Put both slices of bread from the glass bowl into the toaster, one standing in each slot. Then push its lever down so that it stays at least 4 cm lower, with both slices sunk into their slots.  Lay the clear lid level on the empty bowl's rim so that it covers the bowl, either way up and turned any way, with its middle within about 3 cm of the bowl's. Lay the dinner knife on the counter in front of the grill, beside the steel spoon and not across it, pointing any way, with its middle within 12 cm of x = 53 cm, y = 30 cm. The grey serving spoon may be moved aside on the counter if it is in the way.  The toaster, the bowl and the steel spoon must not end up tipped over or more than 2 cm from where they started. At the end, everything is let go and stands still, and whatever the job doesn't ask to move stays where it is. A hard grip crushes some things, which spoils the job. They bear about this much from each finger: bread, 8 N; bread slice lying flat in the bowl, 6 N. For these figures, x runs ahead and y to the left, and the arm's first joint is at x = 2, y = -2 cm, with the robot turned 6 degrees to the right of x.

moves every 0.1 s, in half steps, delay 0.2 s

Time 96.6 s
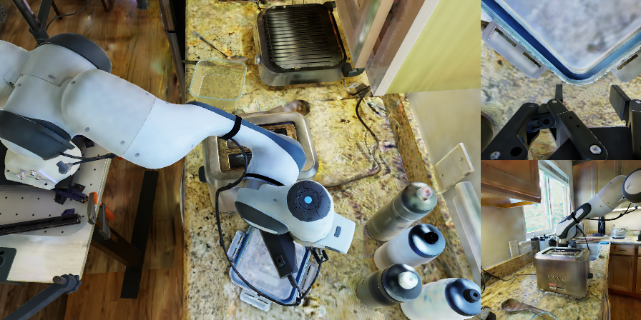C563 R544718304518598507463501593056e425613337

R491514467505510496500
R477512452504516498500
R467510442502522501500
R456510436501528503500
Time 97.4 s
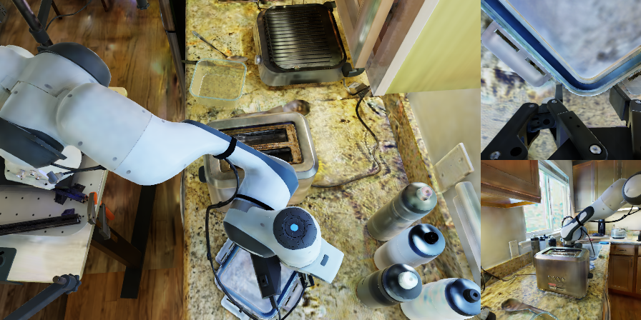C563 R534721288516599502480501598056e423612334

R440500447502534508500
R436500451503534511500
R434500455505534512500
R430498457505534512500
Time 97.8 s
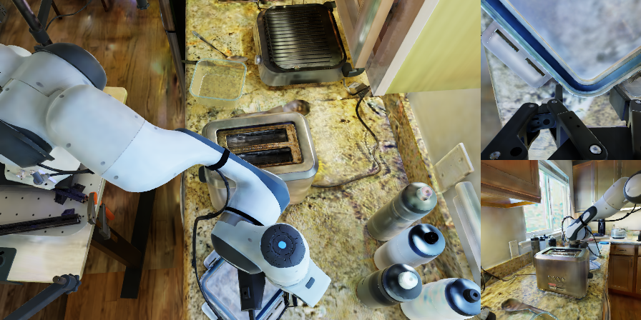C563 R527721279512599499494502600056e422611333

R429498459506534513500
R426498464506536513500
R427500467507536511500
R433500473507532508500
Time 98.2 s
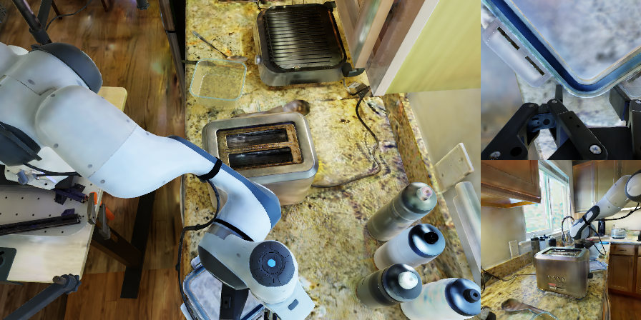C563 R516721271505600498511502599056e420609332

R436500479507530508500
R451500488506524506500
R464498498505518503500
R483498506506512501500
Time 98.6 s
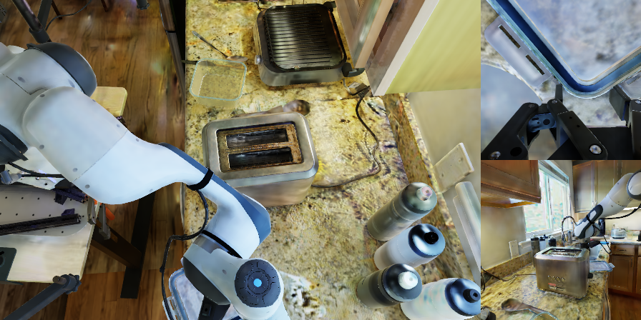C563 R505721265500600498526502596056e418607331

R491498511504508500500
R498500511504506500500
R500500512505504499500
R501500510
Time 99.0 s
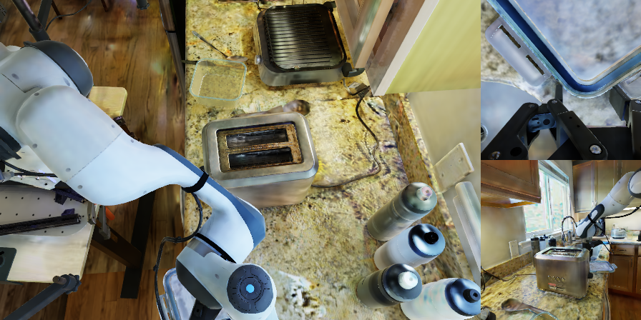C563 R503721264499600498529502596056e417606331

R501500510
R500500507
R501500505
hold
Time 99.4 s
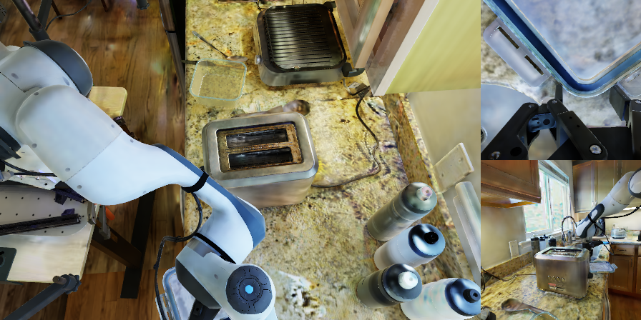C563 R504721265500600500531500595056e417605331

hold
hold
hold
R501492498
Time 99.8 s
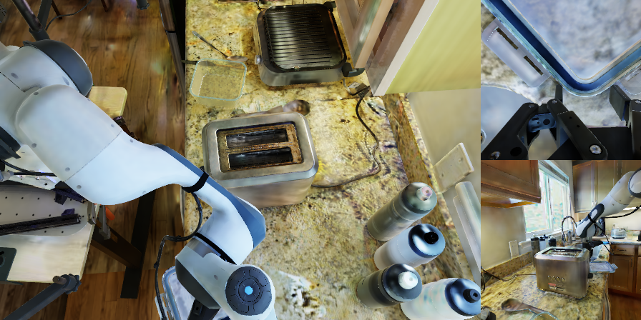C563 R504721266500600501531499595056e416605331

R503484499
R493464500495498501500
R481448501489496503500
R448434509474492508489
R417424517461488512489
R385426528444484514492
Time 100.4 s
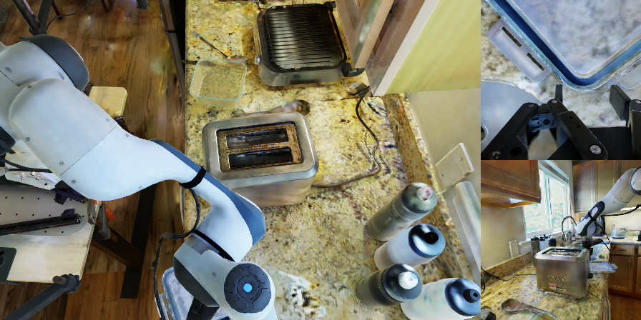C563 R502715265499600498529502596053e414600334

R363430541435482513500
R354446552434480510500
R356458562436478507500
R370478561439474502500
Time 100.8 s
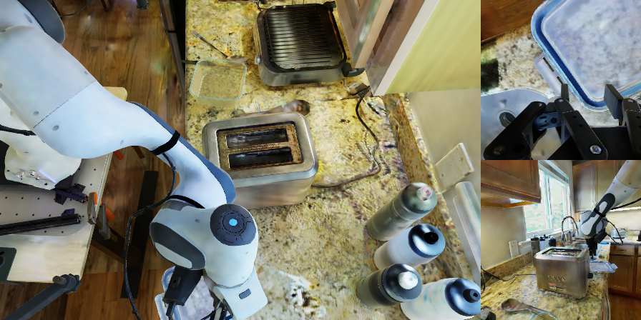C563 R482704267489592462518540590045e404586347

R413492551460480498500
R424502551461478496500
R433510544454474496500
R433516544445468496500
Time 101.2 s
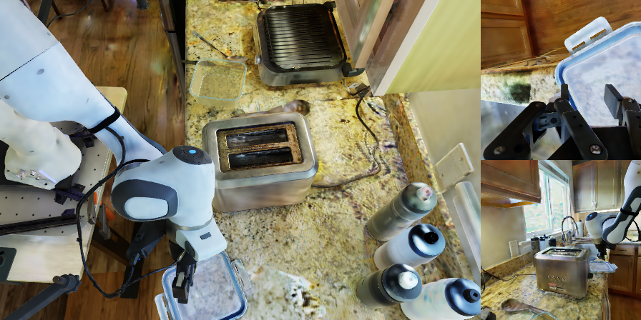C563 R466703273491578438508563578045e394577356

R439526550444464493500
R449528552445458491500
R468528551450450487500
R480528551452444484500
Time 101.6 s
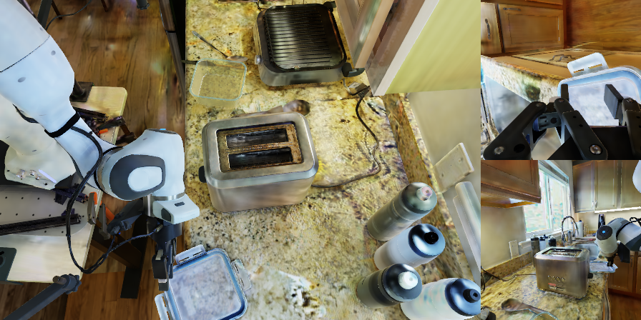C563 R455707278501559419497581559045e392575359

R492534553455440481500
R500542556457438482500
R507548555462440485500
R513552554466444487500
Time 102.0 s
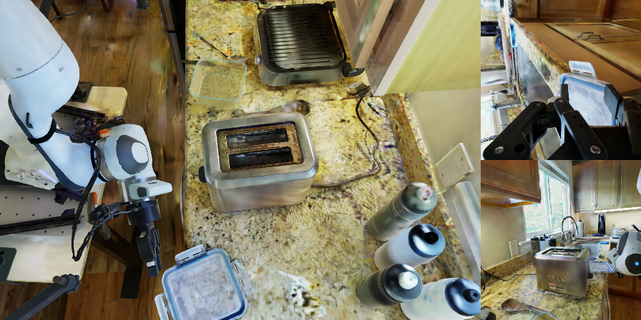C563 R450710284528535411491594534045e396577362

R516550544475454490500
R519546534485464494500
R519538523493476496500
R520528514498484499500
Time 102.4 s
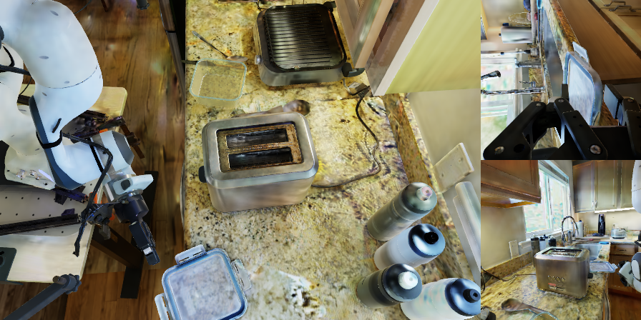C563 R449715290550518415490598515045e408584365

R519520511501490498500
R520516509503492499500
R520516509503492499500
R518516508503492499500
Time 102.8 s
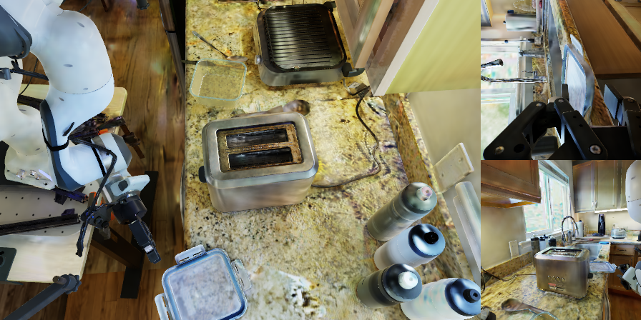C563 R449716291552516416490599513045e412587367

R515516506503494499500
R511514502
R506510501
R503506499
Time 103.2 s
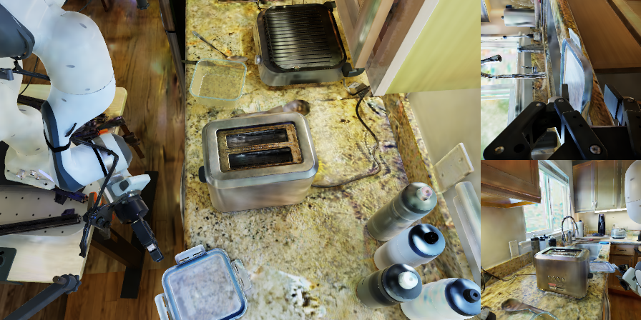C563 R451717292555517418490599514045e413588367

hold
hold
hold
R500496500
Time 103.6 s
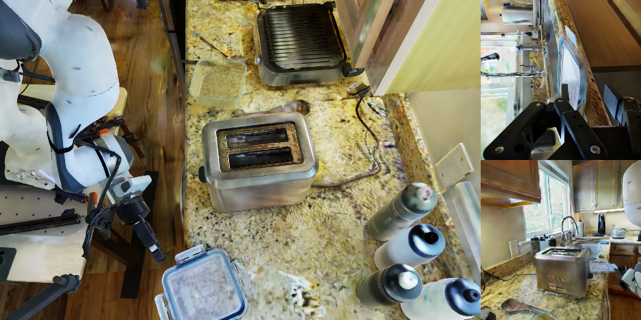C563 R451718292555517419490598514045e414589367

R500496500
R500496500
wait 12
R496500500
R498502496
R500502493
R506504485
R512508475
R521510464
R526516455
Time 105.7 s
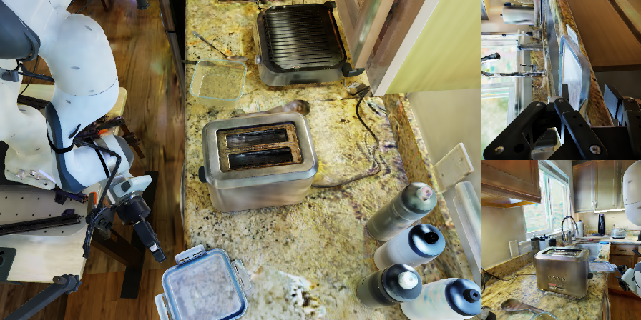C563 R452718291556517419491599514045e414588366

R527522453
R524528454
R519530463501502505500
R515530470500500507500
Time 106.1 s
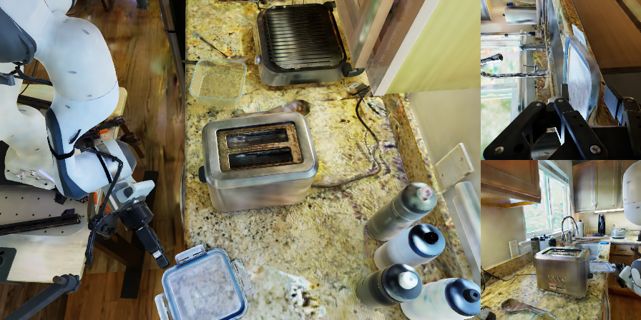C563 R456717286556516419493599514045e414589364

R510528478500500507500
R507526483501500505500
R504526489
R504524489
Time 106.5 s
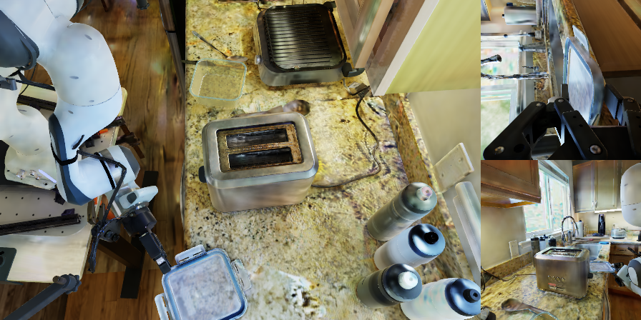C563 R457717284556516418492599514045e415590364

R503524490501500505460
R503524490501500505460
R503520490501500505460
R502514492501500503469
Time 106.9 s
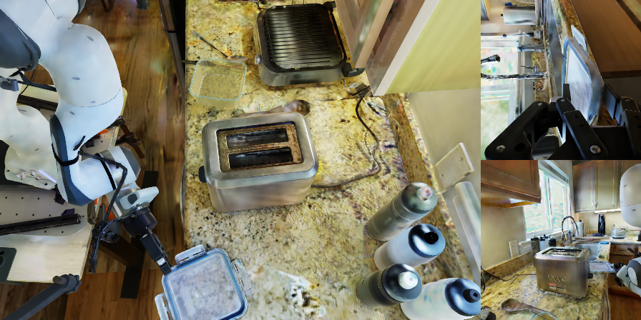C563 R457719283556517419491599514026e416591363

R501506494499500502479
R501502498500500500485
R497502501500500500486
R496502502500500500486
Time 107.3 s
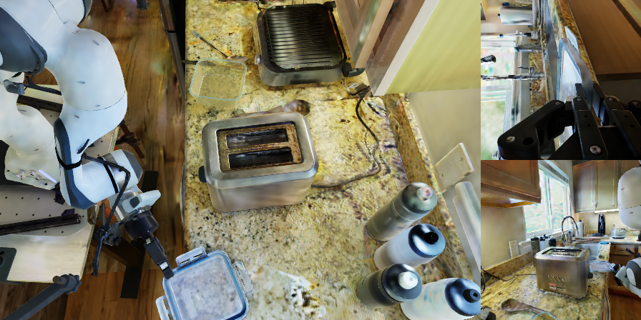C563 R458720282555517418490599514014e418592363

R495502504
R495502504
R495502504
R495502504
R496502502
R496502502
R496502502
R496502502
R498502503
R498502503
R498500503
R498500503
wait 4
R501494503
R501486503
R502458504499502497490
R504430505497502494490
R508382509490502485490
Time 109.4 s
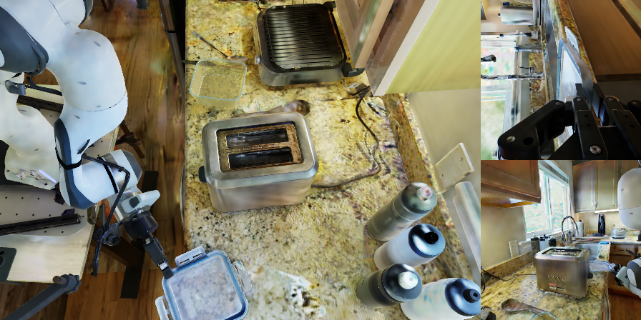C563 R457720282555517419490599514014e416591363

R515340511484502479490
R516306516477502473490
R514286520474504469490
R508286530473504466490
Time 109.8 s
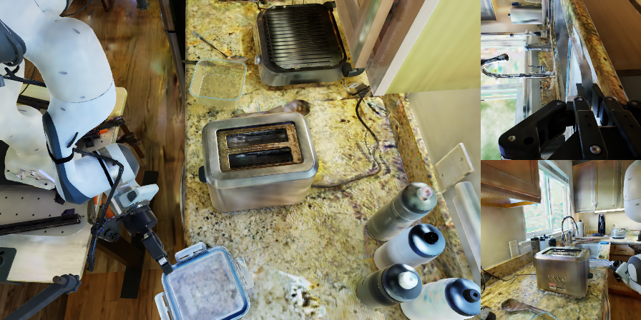C563 R459707284557509418497600509013e408584363

R504292537473506466490
R502314557474504469490
R502332573476502470490
R505360600477496475490
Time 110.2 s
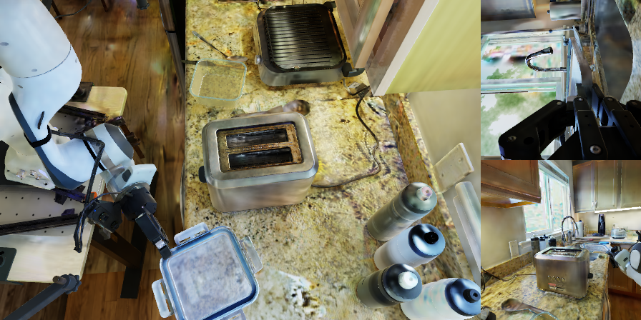C563 R463679291557488419514599496013e390574364

R507378617478492478490
R507402636480488482490
R509418648482486483490
R508434659481486485490
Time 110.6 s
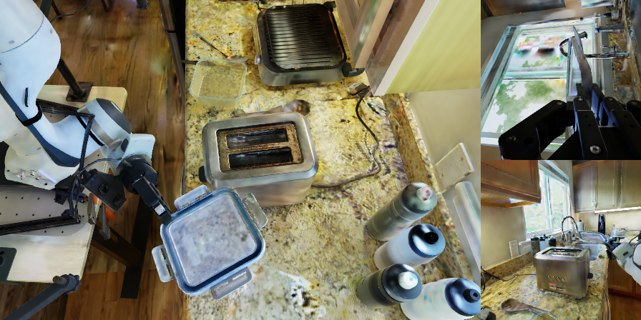C563 R466665309560475424524596488013e381571368

R506444665481486485490
R503456668483484486490
R500466668482482487490
R495480668485480489490
